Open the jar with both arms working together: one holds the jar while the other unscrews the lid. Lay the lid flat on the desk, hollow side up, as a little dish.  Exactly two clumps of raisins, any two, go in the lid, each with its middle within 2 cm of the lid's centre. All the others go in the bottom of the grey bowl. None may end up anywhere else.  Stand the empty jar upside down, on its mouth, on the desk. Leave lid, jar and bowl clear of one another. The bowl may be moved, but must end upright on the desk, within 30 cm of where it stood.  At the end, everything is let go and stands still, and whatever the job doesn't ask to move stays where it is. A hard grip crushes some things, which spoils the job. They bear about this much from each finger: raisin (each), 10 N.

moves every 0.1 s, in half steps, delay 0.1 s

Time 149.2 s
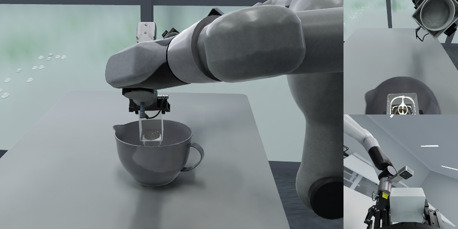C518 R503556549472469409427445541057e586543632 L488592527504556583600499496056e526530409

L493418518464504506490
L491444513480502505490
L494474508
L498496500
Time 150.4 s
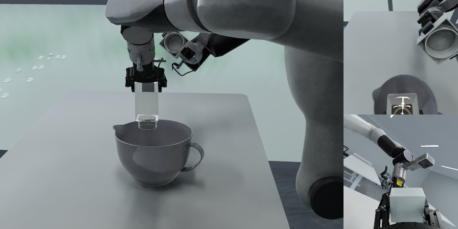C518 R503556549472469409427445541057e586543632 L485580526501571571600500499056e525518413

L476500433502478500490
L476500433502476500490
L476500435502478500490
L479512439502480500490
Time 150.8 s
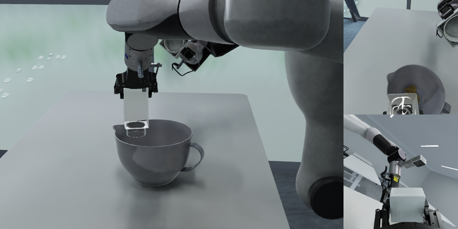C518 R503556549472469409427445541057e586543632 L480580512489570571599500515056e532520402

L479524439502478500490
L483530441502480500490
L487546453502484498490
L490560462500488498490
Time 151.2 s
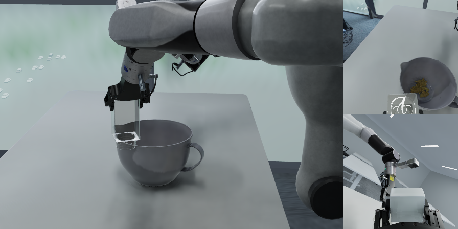C518 R503556549472469409427445541057e586543632 L475584500478569569596501530056e538524395

L494566466500490498490
L495566474500492500490
L497572478500492498490
L497572480500494498490
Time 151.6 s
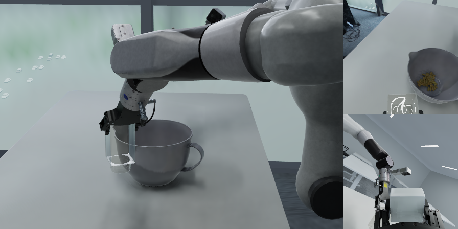C518 R503556549472469409427445541057e586543632 L473596495473569568593501536056e540529392

L497574482
L499576486500496498490
L502556492
L504554496
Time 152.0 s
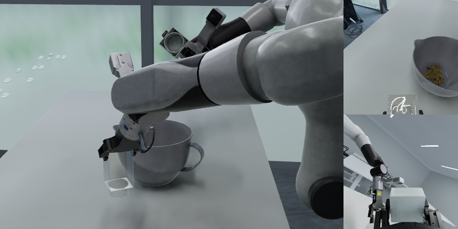C518 R503556549472469409427445541057e586543632 L472610492472569567592500539056e539534393

L500564500
L504556500
L506536500
L502520500
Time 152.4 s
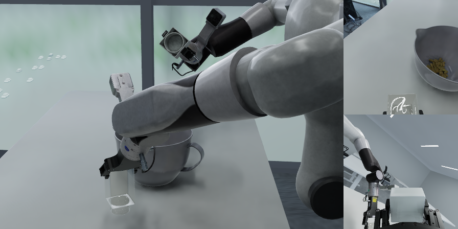C518 R503556549472469409427445541057e586543632 L472620491472569567592500539056e538538394

L502516498
L502508498500500500514
L502506500500500500513
L502504500500500500511
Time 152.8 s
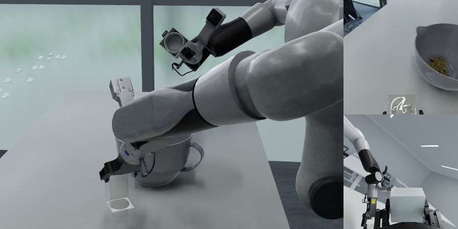C518 R503556549472469409427445541057e586543632 L472621491472569567592500539061e537539395

hold
hold
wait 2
L505488488
L509472477
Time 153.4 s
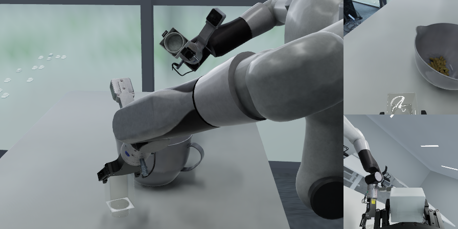C518 R503556549472469409427445541057e586543632 L472622491472569567592500539068e538539394

L508444472
L508424472
L503448484
L498480496
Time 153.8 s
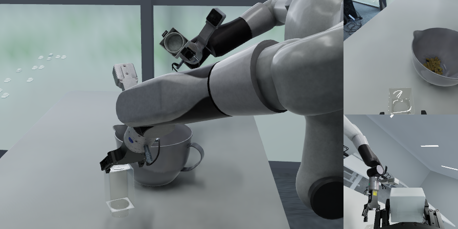C518 R503556549472469409427445541057e586543632 L475612486472569567592500539068e543536390

L502496500
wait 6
L503494512504500500500e498502502
L512478543514498495500e492508506
L527458585525498487500e487520511
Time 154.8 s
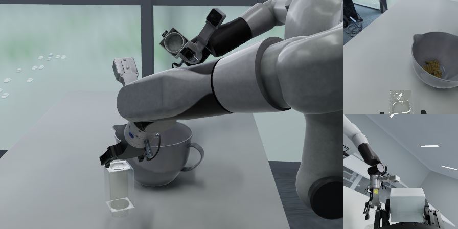C518 R503556549472469409427445541057e586543632 L475609488472567569592498540068e544536389

L544438618537500480500e479530517
L557420633545500476500e479538521
L565402637548500469500e479544523
L571388628552500465500e481550525
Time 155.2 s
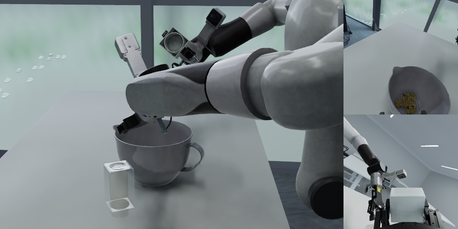C518 R503556549472469409427445541057e586543632 L484593512480549585588472537068e541541392

L572382612550502461500e485554525
L567386591546502459500e489554525
L558392569542502462500e493550522
L547406548536502466500e497544520
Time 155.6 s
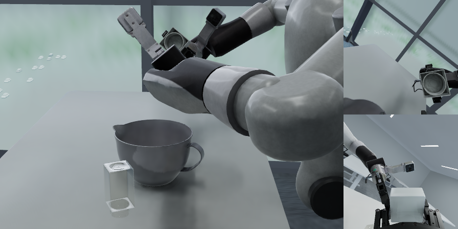C518 R503556549472469409427445541057e586543632 L498569533490520597575437521068e538551397

L534428530527502475500e501536516
L521460517515502485500e501524510
L508486508506500494500e500510506
hold
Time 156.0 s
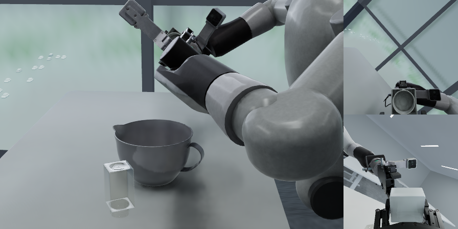C518 R503556549472469409427445541057e586543632 L504556539493505600564424509068e537557400

hold
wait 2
L501502524500502502500
L502502540
L502502538500502502500
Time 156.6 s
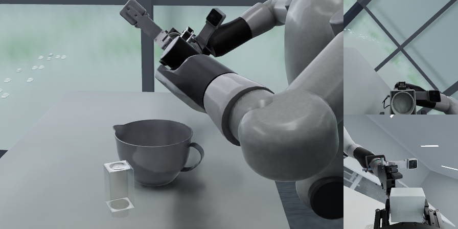C518 R503556549472469409427445541057e586543632 L504556542493505600564424508068e536558402

L500500530
L497502526
L497502522
L497504518
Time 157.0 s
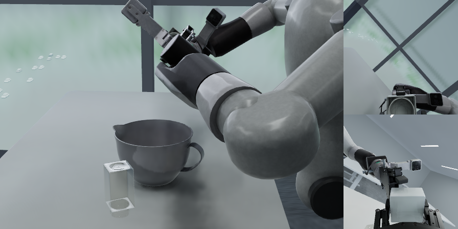C518 R503556549472469409427445541057e586543632 L505555548494504600565424507068e533560407

L497502516
L497502514
L499502510
L497504510
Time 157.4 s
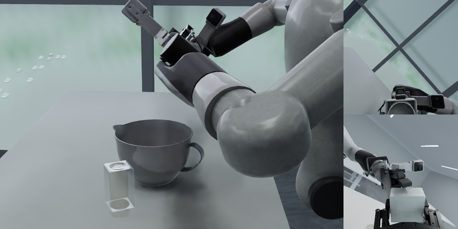C518 R503556549472469409427445541057e586543632 L504556551494504600565424507068e531560410

L497502512
L496502508500498502460
L498502502500500502460
L502500502500502500460
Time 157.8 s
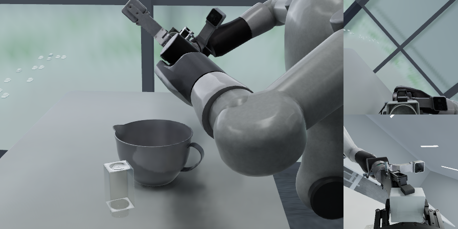C518 R503555549472469409427445541057e586543632 L504556553493504600565425508056e530561411

L502500502500500500460
L502500500500500500460
hold
hold
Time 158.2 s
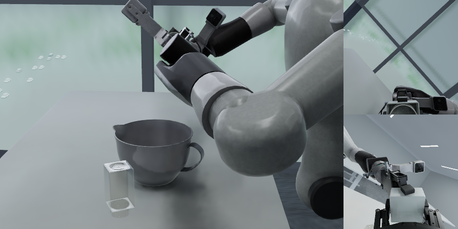C518 R503555549472469409427445541057e586543632 L504556553493504600565425508056e530561411

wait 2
R500502500500500500514
R500500500500500500513
R502500500500500500511
L496502500
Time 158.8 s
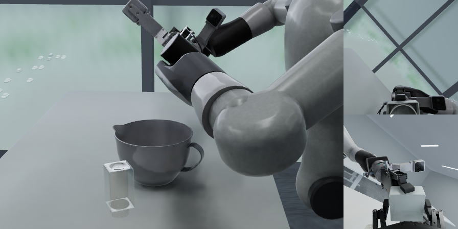C518 R503556549472469409427445541067e586543632 L504556553494504600565425507056e530561411

hold
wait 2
R503504512
R505508524
R506510528
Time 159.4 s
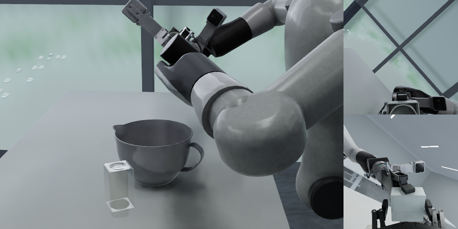C518 R504556550473468409427445541068e587543632 L504556553494504600565424507056e530561411

R505510526
R506510528
R506514530
R508520530
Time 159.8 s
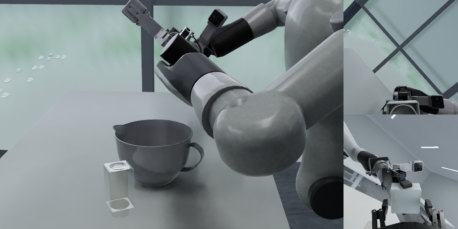C518 R505557555473468409428444541068e589544632 L504556553493504600565424507056e530561411

R505516518
R503518514
R503516520500502498500
R501522524
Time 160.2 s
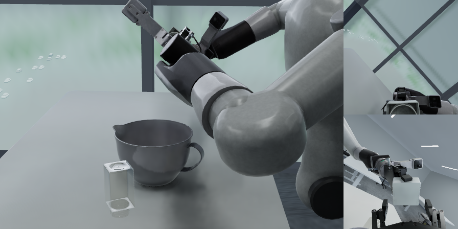C518 R506559559473469409428444541068e592546632 L504556553493504600565424508056e530561411

R503524524498504498500
R503520522498506498500
R503524522498506496500
R503522520
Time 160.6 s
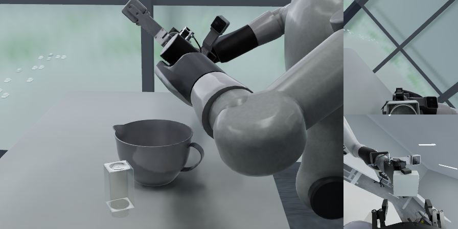C518 R507563564470469410429445543068e595550632 L504556553493504600565424508056e530561411

R501512514
R501510512500504500500
R501512512e516522493
R501516512500504500500
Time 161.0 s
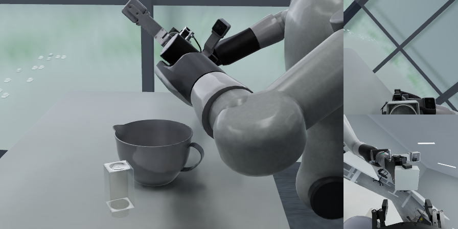C518 R507565567468469410429445544068e597552631 L504556553493504600565424508056e530561411

R499514512
R499512510498504500500
R498510508e517532489
R500510508500504500500e519536487
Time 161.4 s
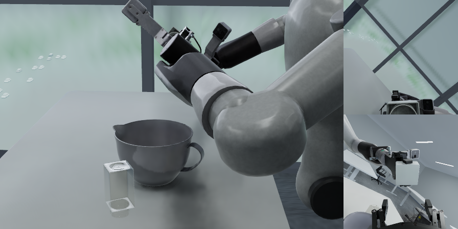C518 R507568569467469411430445546068e598555630 L504556553493504600565424508056e530561411

R499510510
R500508508
R498506506
R498506506500502498500e517536485
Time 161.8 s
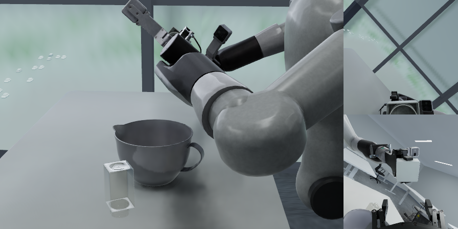C518 R508570570465469411431445546068e601560629 L504556553493504600565424508056e530561411

R498504506e521544481
R500504508
R500506506498502500500
R498506506
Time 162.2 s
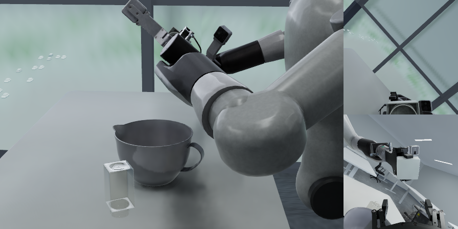C518 R508571571464469412431445547068e603565626 L504556553493504600565424508056e530561411

R498504506498504500500e511528485
R500504506e513532483
R500504506
R500506504
